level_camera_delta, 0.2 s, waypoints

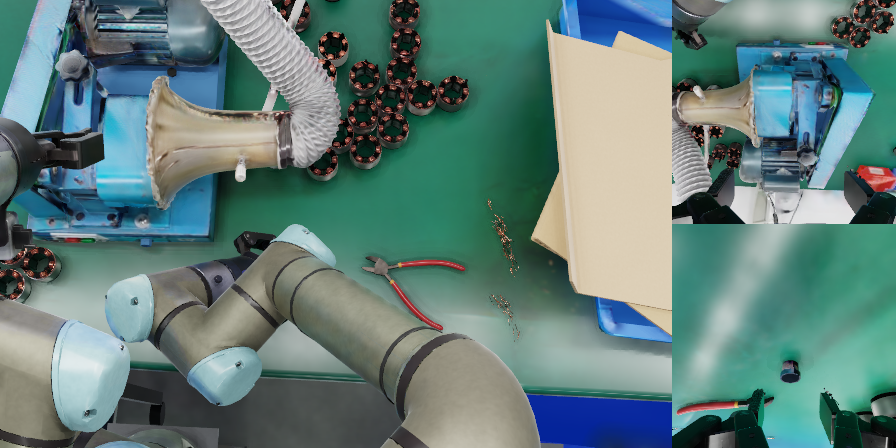R -49 1201 243, 62 72 32, -46 0 89, 48. L -307 837 309, 2 88 48, -100 1 2, 87. Camera 1256, 0 97 25, 100 0 0

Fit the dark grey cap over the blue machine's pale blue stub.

R500501500500501500500
